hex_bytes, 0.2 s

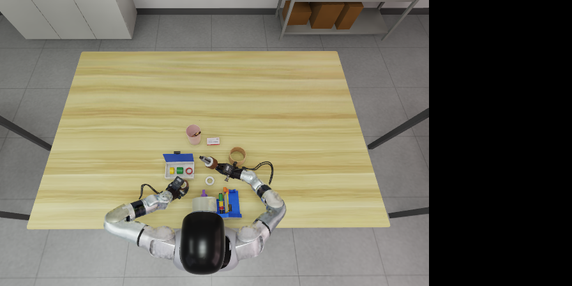R 22 1023 322, -82 39 41, -36 19 -91, 20. L -147 1034 236, 35 76 55, -85 1 52, 52. Camera 1101, 0 92 40, 100 0 0

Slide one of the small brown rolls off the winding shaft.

800800800800800800FFF86D8048577EF8207F7785
